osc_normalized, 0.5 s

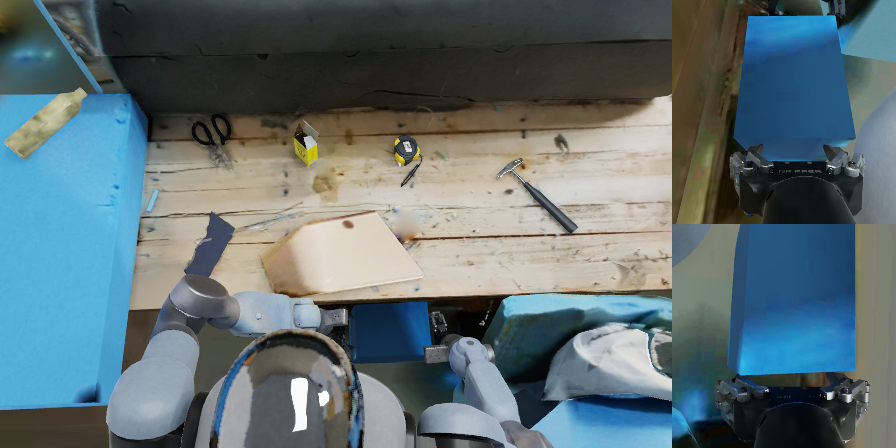R 315 -319 -200, 38 16 -91, 90 17 40, 103. L 288 -87 -199, 6 -48 -87, -99 -12 0, 88. Camera 26 -34 1364, 36 2 -93, 9 -100 1

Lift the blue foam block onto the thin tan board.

[-0.085, -0.080, 0.124, 0.005, -0.007, -0.006, -1.00, -0.073, -0.141, 0.147, 0.002, -0.009, 0.009, -0.70]
